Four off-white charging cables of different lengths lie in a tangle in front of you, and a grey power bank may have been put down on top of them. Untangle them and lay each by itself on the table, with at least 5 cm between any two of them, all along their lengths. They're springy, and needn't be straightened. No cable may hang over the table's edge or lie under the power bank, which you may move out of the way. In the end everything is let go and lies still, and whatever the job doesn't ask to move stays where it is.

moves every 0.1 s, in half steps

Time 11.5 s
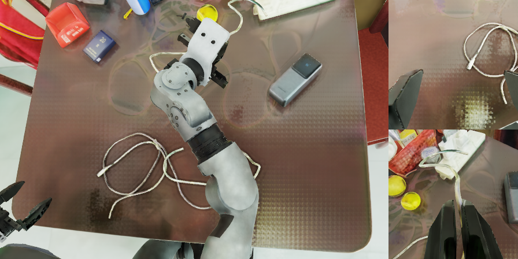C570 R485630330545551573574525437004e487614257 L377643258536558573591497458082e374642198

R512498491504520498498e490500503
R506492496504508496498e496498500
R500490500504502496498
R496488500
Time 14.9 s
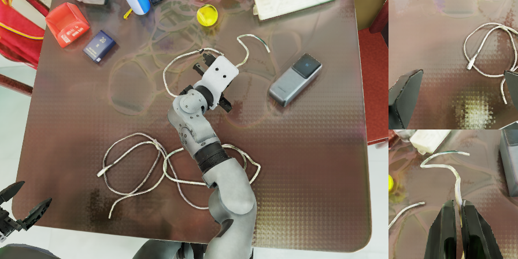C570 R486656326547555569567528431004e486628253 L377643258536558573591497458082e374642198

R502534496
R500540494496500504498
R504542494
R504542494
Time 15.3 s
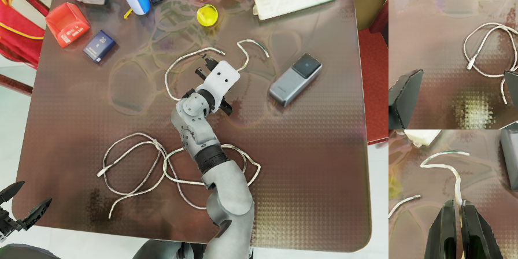C570 R485661325546556568567528431004e485629252 L377643258536558573591497458082e374642198

R504542494498500502498
R504540494
R504532496498500502498
R504532494
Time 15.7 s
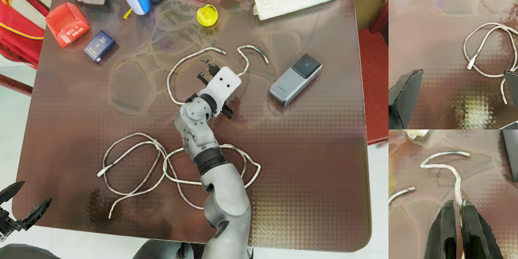C570 R485667325546557568566529431004e483631251 L377643258536558573591497458082e374642198

R504536494496500502498
R502540494
R504542494
R506540494498500502498
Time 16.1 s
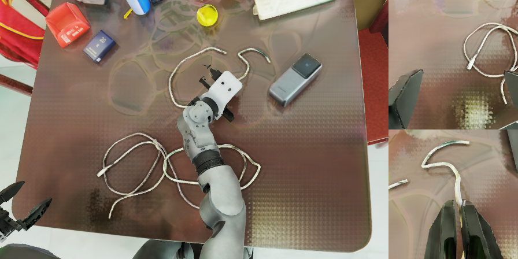C570 R485673324544559568566529431004e481632251 L377643258536558573591497458082e374642198

R506538494
R506536494
R504528494496500500526
R506514496498500500526
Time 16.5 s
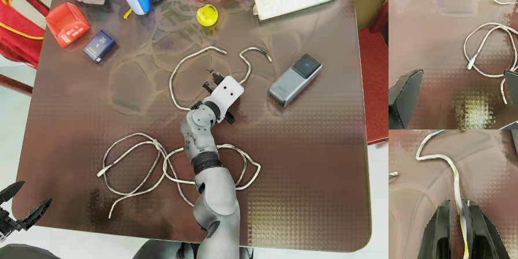C570 R486677324544559567566529431018e478633251 L377643258536558573591497458082e374642198

R504506498498500500519
R500506498
R500508496
R498508496
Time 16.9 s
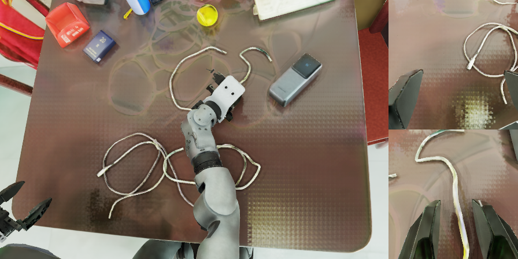C570 R486677324545559567566529431028e478633251 L377643258536558573591497458082e374642198

R498506498
R496494494498496498500
R496482492496494498500
R492468492498490496500
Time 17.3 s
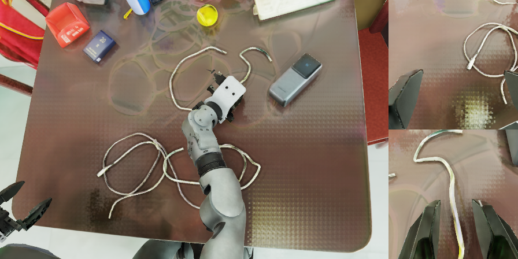C570 R487676323544560567567528431028e481634250 L377643258536558573591497458082e374642198

R486464493496490496500
R488466493496490496500
R490476495496494498500
R492476492496494498500
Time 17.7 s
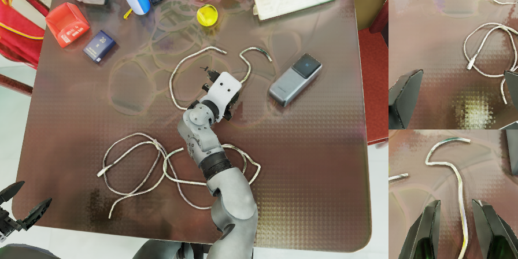C570 R485670322542560569572525435028e486633250 L377643258536558573591497458082e374642198

R493474490496494498500
R495466490496492498500
R493468490496492498500
R493474490496494498500e512502495
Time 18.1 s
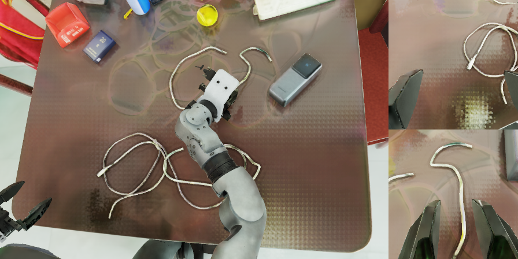C570 R484665321540561569576521438028e490632249 L377643258536558573591497458082e374642198

R496484494e504504496
R500488500
R504490504
R506494502
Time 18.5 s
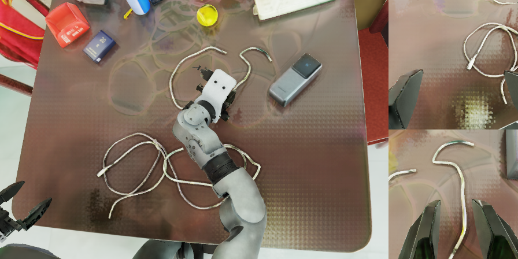C570 R483664320539562569577520439028e490632249 L377643258536558573591497458082e374642198

R504494502
R506492502
R504494502
hold
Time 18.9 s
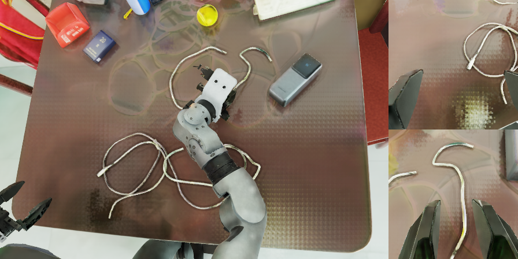C570 R483664320539561569576521438028e490632249 L377643258536558573591497458082e374642198

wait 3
R500498502502498500500e502500500
R498494506504494498500e504500498
R495488512510486495500e510500495
R491482519516478493500e516500493
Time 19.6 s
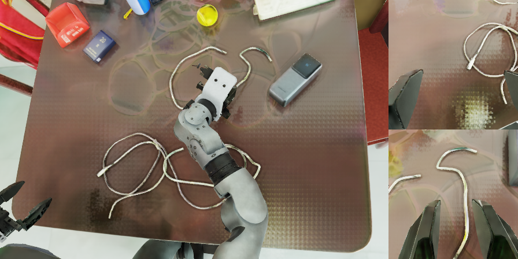C570 R483662321538559571578521441028e491632249 L377643258536558573591497458082e374642198

R487474523520470491500e522500491
R477470523523462489500e523500489
R469466522525454485500e527500486
R461464516525448483500e531498484
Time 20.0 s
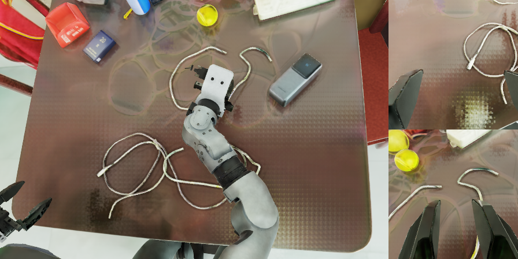C570 R480656326523544587591522464028e496632247 L377643258536558573591497458082e374642198

R452466507523440481500e533498484
R444470495521436479500e535496480
R435478484519432477500e535496480
R428486468515428475500e535494478
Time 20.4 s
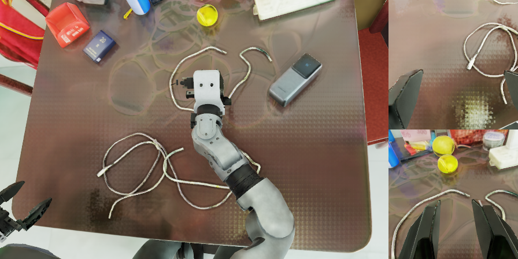C570 R472651325493532595599512503028e502631244 L377643258536558573591497458082e374642198

R429500452511424473500e537492476
R430512436504424472500e537490474
R434524421500424470500e535488474
R439536407494424470500e533486474
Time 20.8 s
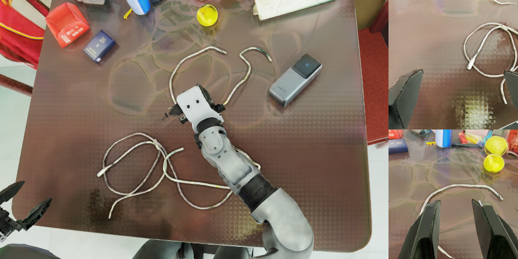C570 R461653314457533584588494547028e508629239 L377643258536558573591497458082e374642198

R452546394488426469500e533486472
R462552386482430469500e531486472
R475556381478434469500e527484473
R487556381476438469500e525484475
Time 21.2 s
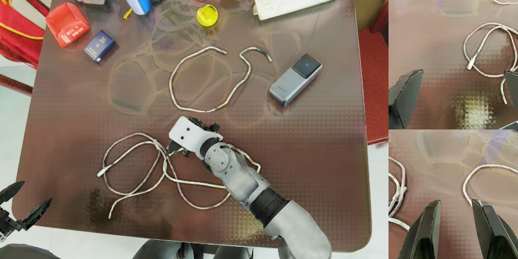C570 R455662295435551557559486579028e514626234 L377643258536558573591497458082e374642198

R499556380474444471500e523484475
R510552383475450473500e521484475
R516546391473456475500e519484477
R521538401475460477500e515486481
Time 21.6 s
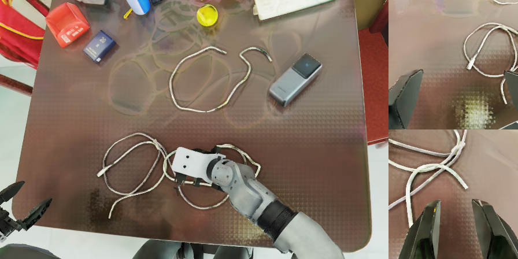C570 R457669278432566531534490594028e517623231 L377643258536558573591497458082e374642198

R521532413475468481500e511488483
R522526429479476485500e509490485
R517518445483482489500e507494488
R512512463488490493500e504498492
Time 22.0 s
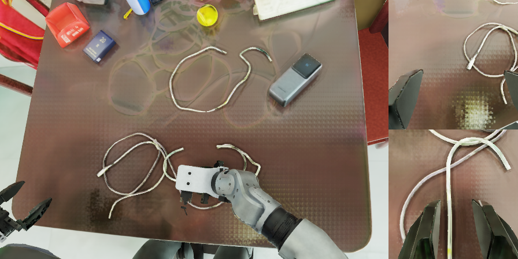C570 R460673265436576511515499599028e519621228 L377643258536558573591497458082e374642198

R507508480492496496500e502500496
R504504492
R504502496
R502502496
R502502496
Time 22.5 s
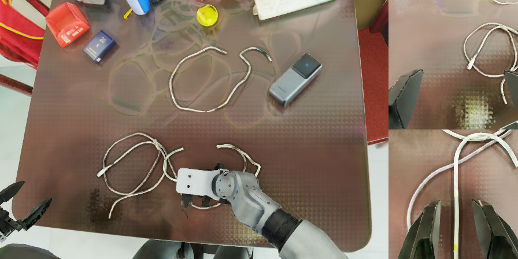C570 R460674263437577509514500599028e519621228 L377643258536558573591497458082e374642198

R502502496
R502502496
hold
hold
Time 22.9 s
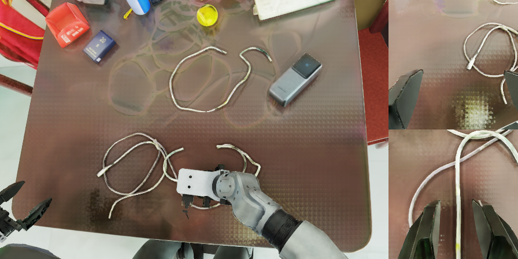C570 R461674263437577509514501599028e519621228 L377643258536558573591497458082e374642198

hold
hold
R494512500500500500513
R490522503500500500513
R488532503500500500507
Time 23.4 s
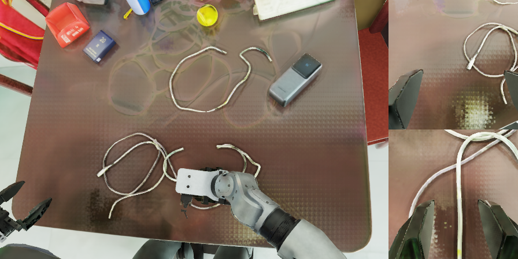C570 R460675263436576508514502599040e518622228 L377643258536558573591497458082e374642198

R492534504
R494532502
R498530502
R500524500
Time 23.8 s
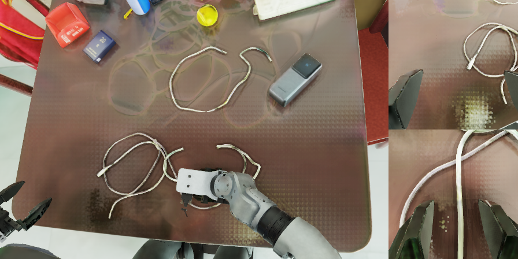C570 R459680263436576508515502599041e517626229 L377643258536558573591497458082e374642198

R500518500
R498512500502498498460
R498508500502498498460
R498504500502498500474
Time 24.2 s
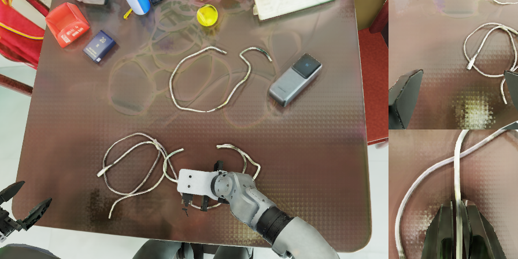C570 R458682263436577508515502599006e516626229 L377643258536558573591497458082e374642198

R500502500502498500494
hold
hold
hold
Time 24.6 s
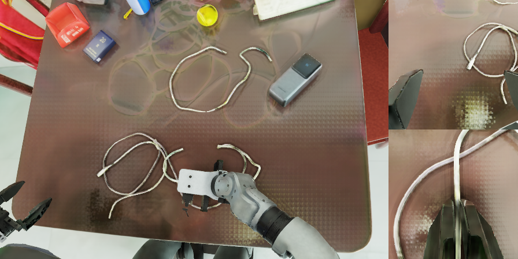C570 R458682263436576508514501599004e517626229 L377643258536558573591497458082e374642198

R500490498
R500478498
R498468498
R494470500
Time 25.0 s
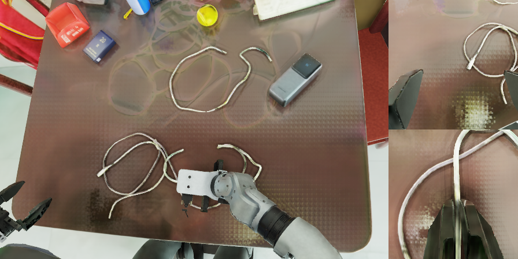C570 R459680263437577509514500599004e517625229 L377643258536558573591497458082e374642198

R494468500
R496464500
R498460500
R496460498
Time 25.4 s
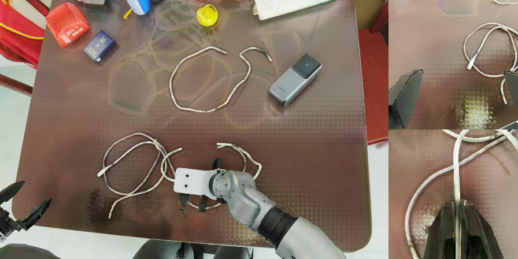C570 R459674263437577509514500599004e518622229 L377643258536558573591497458082e374642198

R496462498
R496460498
R496460498
R496460498
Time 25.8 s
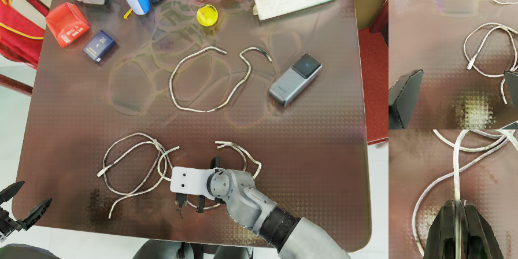C570 R459668263437577509514500599004e519619229 L377643258536558573591497458082e374642198

R496466498
R498478498
R498488498
R498492500
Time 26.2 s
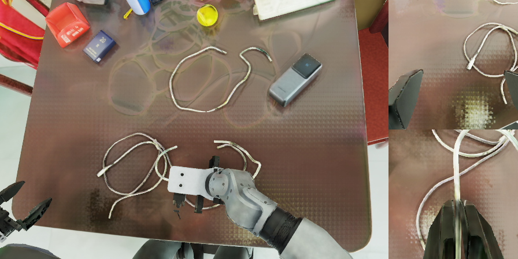C570 R459666263437577508514501599004e519617229 L377643258536558573591497458082e374642198

R498494500
R498494500
R498496500
hold
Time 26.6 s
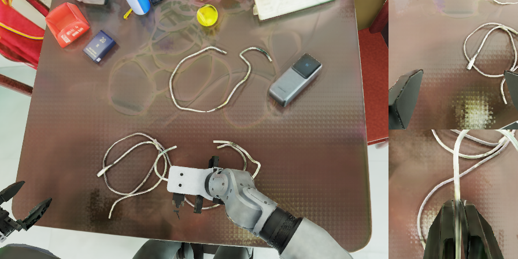C570 R458665263436577508514501599004e519617229 L377643258536558573591497458082e374642198

hold
hold
R502500504500504500497e500500500
R509500512498512502497e502504492
R519502521498524506497e505510484
